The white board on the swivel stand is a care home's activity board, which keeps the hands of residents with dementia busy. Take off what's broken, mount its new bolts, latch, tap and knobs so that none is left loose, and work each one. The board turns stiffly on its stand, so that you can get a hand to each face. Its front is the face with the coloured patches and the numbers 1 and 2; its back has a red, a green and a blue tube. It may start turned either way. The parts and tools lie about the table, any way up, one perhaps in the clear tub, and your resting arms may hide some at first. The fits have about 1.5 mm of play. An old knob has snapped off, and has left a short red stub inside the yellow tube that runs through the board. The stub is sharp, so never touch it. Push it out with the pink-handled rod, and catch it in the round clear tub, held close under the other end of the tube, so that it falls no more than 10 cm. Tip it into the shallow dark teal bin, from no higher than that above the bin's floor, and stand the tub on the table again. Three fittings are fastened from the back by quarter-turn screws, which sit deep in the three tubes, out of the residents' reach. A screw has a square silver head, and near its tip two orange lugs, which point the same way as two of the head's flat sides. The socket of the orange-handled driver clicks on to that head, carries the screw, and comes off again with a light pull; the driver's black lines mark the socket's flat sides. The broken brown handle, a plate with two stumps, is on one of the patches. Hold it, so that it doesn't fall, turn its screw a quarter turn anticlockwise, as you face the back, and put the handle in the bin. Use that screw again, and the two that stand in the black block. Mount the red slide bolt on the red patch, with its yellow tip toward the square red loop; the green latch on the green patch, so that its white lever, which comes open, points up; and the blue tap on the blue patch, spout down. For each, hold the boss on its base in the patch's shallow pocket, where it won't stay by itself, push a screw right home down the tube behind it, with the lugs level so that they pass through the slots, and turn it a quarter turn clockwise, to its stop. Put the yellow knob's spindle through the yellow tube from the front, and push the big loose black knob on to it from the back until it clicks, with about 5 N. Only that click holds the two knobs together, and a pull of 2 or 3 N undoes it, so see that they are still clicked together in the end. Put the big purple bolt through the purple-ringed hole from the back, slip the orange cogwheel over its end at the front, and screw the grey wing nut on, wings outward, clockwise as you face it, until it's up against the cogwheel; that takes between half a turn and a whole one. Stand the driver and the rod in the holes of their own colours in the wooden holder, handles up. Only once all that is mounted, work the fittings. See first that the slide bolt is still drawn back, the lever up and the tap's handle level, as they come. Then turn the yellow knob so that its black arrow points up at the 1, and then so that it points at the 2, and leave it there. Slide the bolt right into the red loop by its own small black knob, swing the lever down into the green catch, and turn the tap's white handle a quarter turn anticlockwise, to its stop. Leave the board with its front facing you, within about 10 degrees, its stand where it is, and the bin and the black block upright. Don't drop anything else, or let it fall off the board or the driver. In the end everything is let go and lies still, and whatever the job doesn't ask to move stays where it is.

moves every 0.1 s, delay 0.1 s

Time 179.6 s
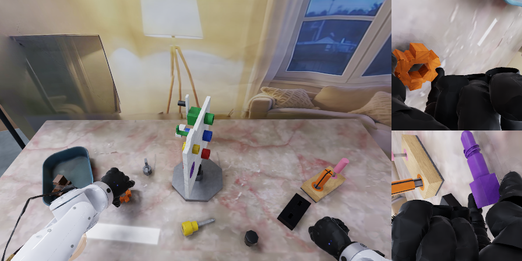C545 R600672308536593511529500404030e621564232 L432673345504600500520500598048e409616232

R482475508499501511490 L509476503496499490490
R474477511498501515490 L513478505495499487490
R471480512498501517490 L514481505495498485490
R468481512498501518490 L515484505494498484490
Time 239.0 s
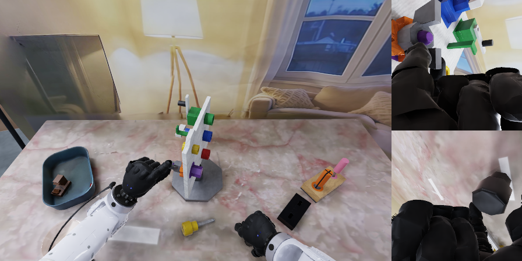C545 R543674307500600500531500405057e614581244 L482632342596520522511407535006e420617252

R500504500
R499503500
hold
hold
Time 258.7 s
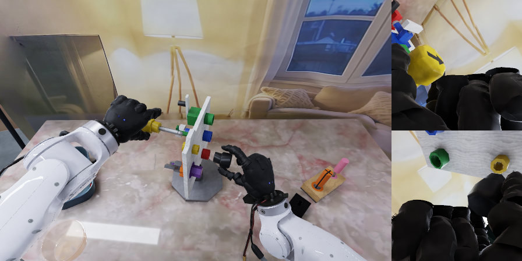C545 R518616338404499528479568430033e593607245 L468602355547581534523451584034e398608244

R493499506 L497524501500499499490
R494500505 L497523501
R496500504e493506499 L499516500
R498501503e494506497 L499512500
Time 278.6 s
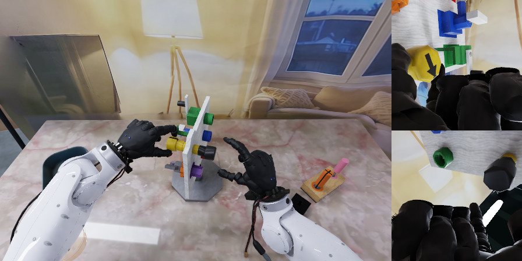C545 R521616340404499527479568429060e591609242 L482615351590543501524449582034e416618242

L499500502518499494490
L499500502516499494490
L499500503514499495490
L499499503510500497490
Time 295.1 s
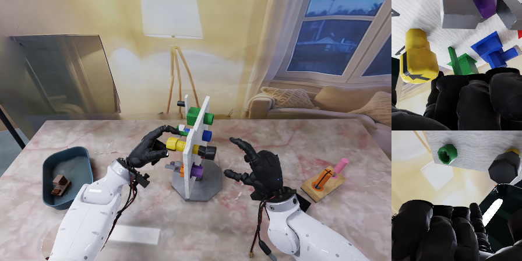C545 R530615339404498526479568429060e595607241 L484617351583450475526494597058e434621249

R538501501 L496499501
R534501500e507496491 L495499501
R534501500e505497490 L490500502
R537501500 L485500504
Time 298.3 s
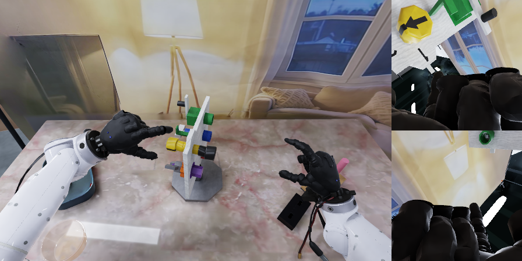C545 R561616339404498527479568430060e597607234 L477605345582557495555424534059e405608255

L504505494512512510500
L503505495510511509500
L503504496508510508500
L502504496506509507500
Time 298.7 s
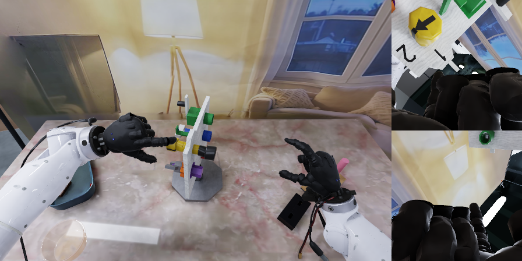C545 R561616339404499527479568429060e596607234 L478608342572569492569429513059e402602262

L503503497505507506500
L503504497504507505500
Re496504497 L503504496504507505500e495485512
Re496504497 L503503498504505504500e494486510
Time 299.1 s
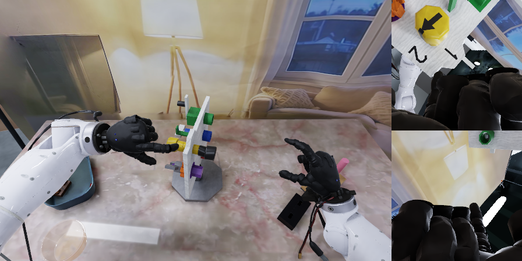C545 R561616339404499527480568429060e596607234 L479609341565575490575434500059e401597267

L501502498502503503500
hold
hold
hold
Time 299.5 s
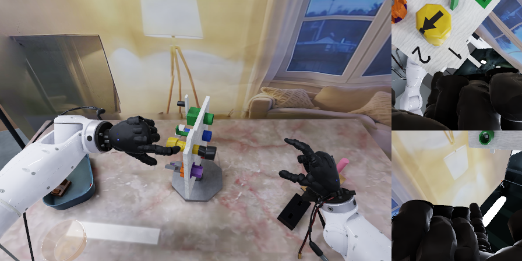C545 R561615339404499527479568430060e595608233 L480610340564576489577436497059e400595269

hold
L504501498501502501500
L508503496503504503500
L513502495502502502500
L515499495
L518499492500495500500
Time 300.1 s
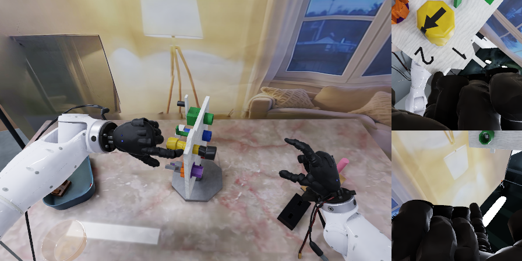C545 R561616339404499527479568429060e595608233 L484611339561579491579438496059e400596267

L520499491501491500500e493509482
L520500489501487499500e492513473
L520500489500484499500
L521500489500482499500
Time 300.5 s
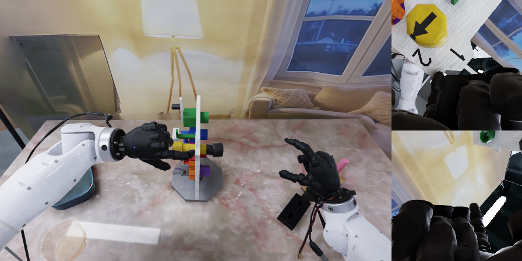C545 R561616339404499527479568429060e595608233 L491611337562579504578438512059e399601258

L521500490500481500500
L522499491500481499500
L523499492500481499500
L523499493499481499500
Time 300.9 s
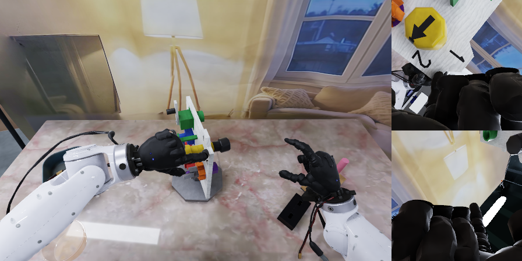C545 R561616339404499527479568429060e595608233 L498611336558579520573439531059e401608249

L524499495499482498500
L524499497500482498500
L524499498500481498500
L524498500499481498500
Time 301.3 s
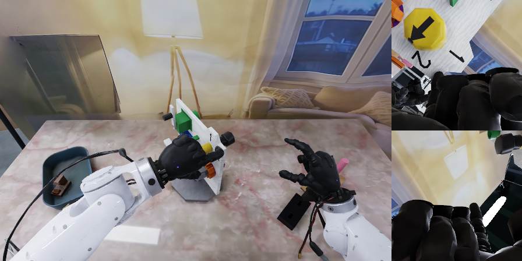C545 R561616339404499527479568429060e595608233 L507611336549579538559438552059e412616242

L524498501499482498500
L523498503499482499500
L523499505499482498500e547514494
L523499507500481498500e550511496
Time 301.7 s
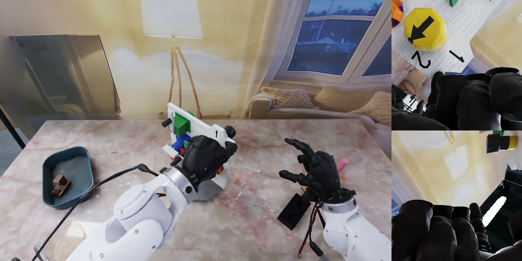C545 R561616339404499527479568429060e595608233 L515611339536578550542438566059e428621240

L522499508499481498500
L521499510499482498500
L521499512500482499500
L519499514500481499500
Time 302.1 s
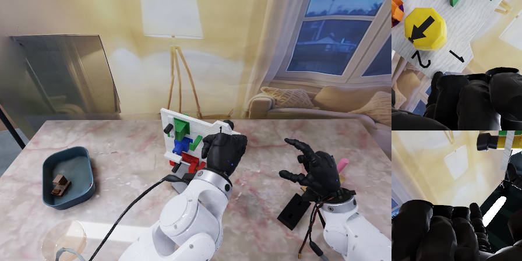C545 R561616339404499527479568429060e595608233 L521611344521578559522438575059e448622242

L518499515499481499500
L517499516499481499500
L516499517500482499500
L513499516500484499500
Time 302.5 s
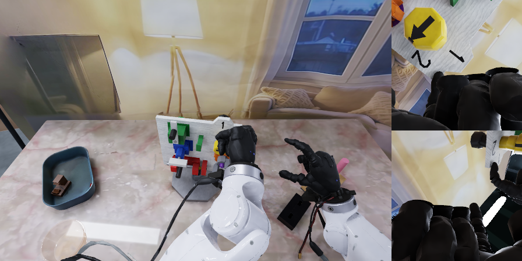C545 R561616339404499527479568429060e595608233 L526611349507578562502438578059e461619245

L511499515500486500500e526480528
L500500500500500500500
L500500500500500500500
hold
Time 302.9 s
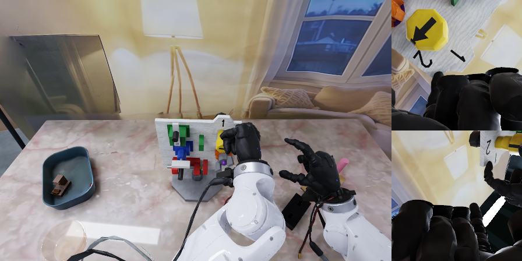C545 R561616339404499527479568429060e595608233 L527611350504577563500437578059e466617246

hold
hold
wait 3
Le498501501
L502499501502503499500e493502503
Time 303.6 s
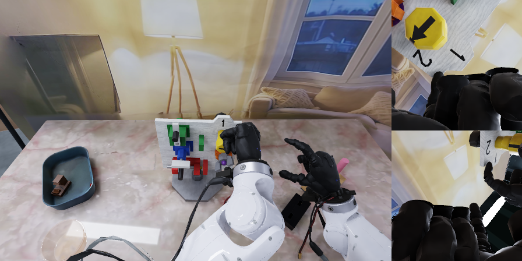C545 R561616339404499527479568429060e595608233 L527611350506577563501437577059e464618247

L504497501503507497500e485503506
L505495501505510496500e477504510
L505493500506512496500e471504513
L505493498507514496500e464503515
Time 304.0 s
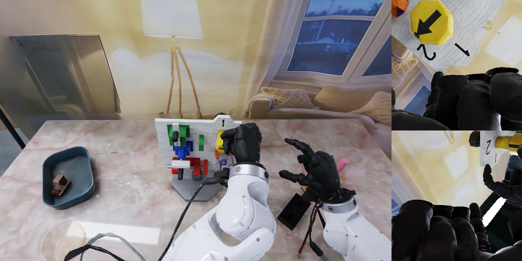C545 R561616339404499527479568429060e595608233 L529611350518574565507433574059e456619249

L504493495507516495500e459501517
L502494492506517495500e454498518
L498495488505517495500e450494518
L494496485504517494500e448490517
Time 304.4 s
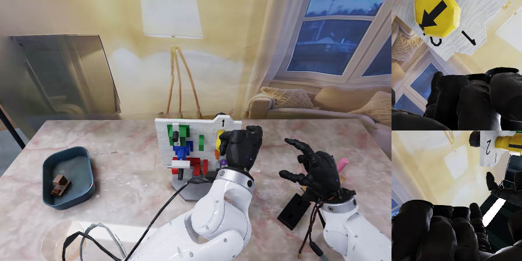C545 R561616339404499527479568429060e595608233 L531610346540567563518427566059e439618255

L489499483503517494500e446486515
L483501482501515495500e446481513
L478502482499513495500e447477511
L474501482498511495500e449474508
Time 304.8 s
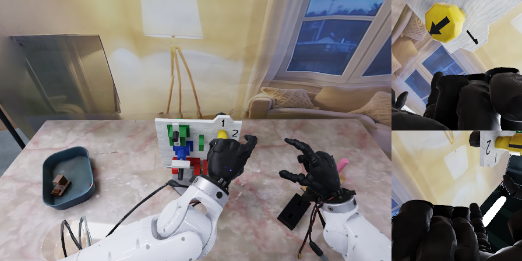C545 R561616339404499527479568429060e595608233 L525611339559562551525426562059e419612260

L470501484497508495500e452472505
L467501486495506495500e456471501
L467501489495504496500e461472499
L467500492496501497500e467473497
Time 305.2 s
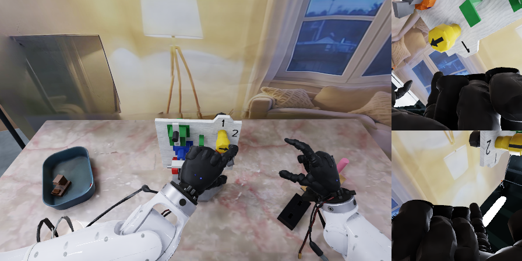C545 R561616339404499527479568429060e595608233 L511612333569561540524429566059e400600261

L470499493496500497500e473476496
L475498495497500497500e478480495
L481498497498499498500e485485496
L488499499e491491498
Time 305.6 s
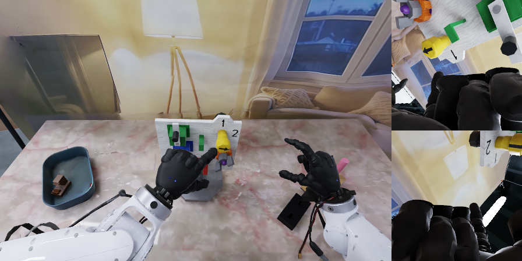C545 R561616339404499527479568429060e595608233 L502612331570560538522431569059e392594260

L495499500e496496499
hold
hold
hold
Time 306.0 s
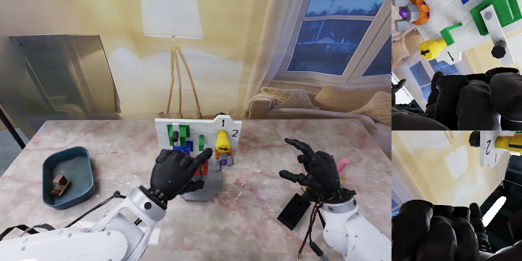C545 R561616339404499527479568429060e595608233 L501612331570560538521431569059e390592259

hold
L496499500498499500476
L493499499496498500476
L484498497492496501489
L478498496489495501500
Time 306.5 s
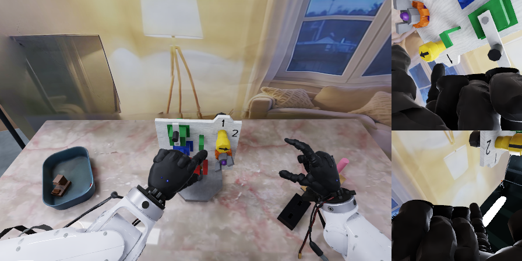C545 R561616339404499527479568429060e595608233 L497613330569564535519438576035e387589257

L471497494486493500500
L468497493484492500500e481483482
L467496493484492501500
L467496493483493501500
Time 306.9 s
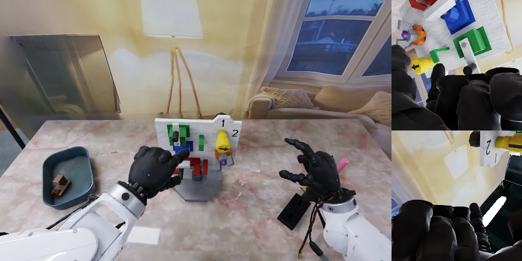C545 R561616339404499527479568429060e595608233 L484613327565572526510459590035e381582252

L469497493483493500500
L471496496485492500500
L476498497485493500500
L479499499484493499500
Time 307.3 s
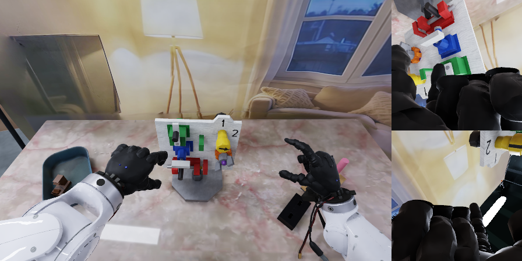C545 R561616339404499527479568429060e595608233 L474613325563576515502480598035e377575248

L482499500484493498500
L483499501485492498500
L484500501485492498500
L484501502484492498500
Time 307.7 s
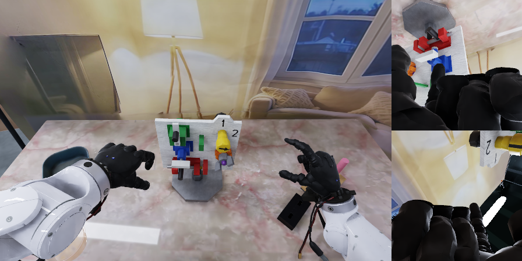C545 R561616339404499527479568429060e595608233 L467615323565576500490508599035e375571248

L483502503484492498500
L483502504484492498500
L485503504484492497500
L487503504485492495500
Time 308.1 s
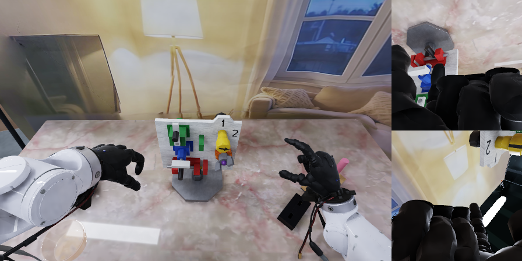C545 R561616339404499527479568429060e595608233 L461617323568572489480533592035e375570249

L490504504485493494500
L490505505484493494500
L491506505484492494500
L491506505485492494500
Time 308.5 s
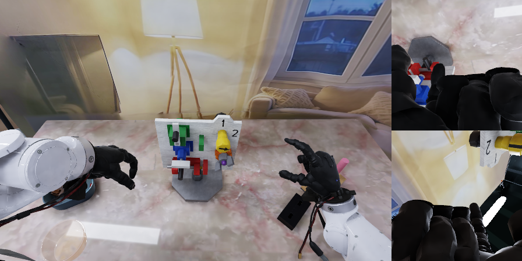C545 R561616339404499527479568429060e595608233 L458619323575564481476552582035e376570251

L492506504484492493500
L492506504484492493500
L493507505485492493500
L494508505485492492500
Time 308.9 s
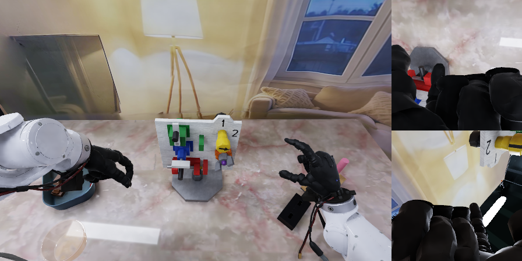C545 R561616339404499527479568429060e595608233 L455622324583551476474572565035e377572253

L496509505485492491500
L497510505486492491500
L499511505486492490500
L499512505486492489500
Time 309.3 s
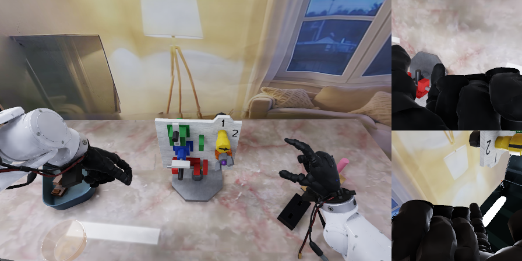C545 R561616339404499527479568429060e595608233 L455625326592532477480588543035e380576256

L499512504486492489500
L499512504485492489500
L500512504486492489500
L501513505486492489500
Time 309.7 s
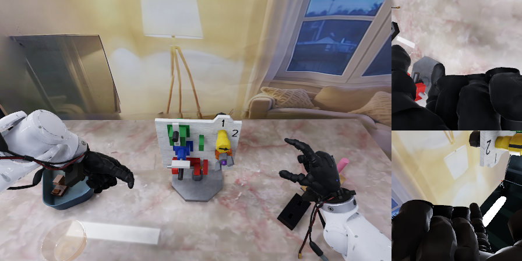C545 R561616339404499527479568429060e595608233 L455629327597515482489596526035e382580257

L503513505487492488500
L505514505488491487500
L506515505489491486500
L507516505489491486500
